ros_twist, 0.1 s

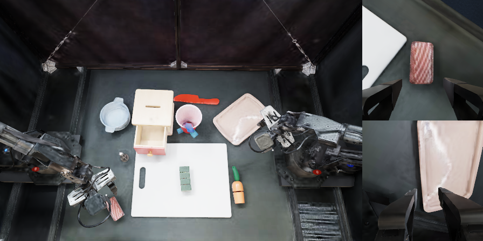R 114 -321 79, 25 23 -94, 74 58 34, 31. L -151 239 68, -36 -25 -90, -60 80 2, 61. Camera -208 -20 933, 38 1 -92, 1 -100 0

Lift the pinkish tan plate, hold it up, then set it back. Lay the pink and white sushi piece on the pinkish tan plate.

right_twist: {linear: {x: 0.002, y: -0.002, z: -0.010}, angular: {x: -0.01, y: -0.02, z: 0.01}}
right_gripper: {position: 0.030}
left_twist: {linear: {x: -0.002, y: -0.005, z: -0.010}, angular: {x: 0.00, y: 0.00, z: 0.00}}
left_gripper: {position: 0.061}
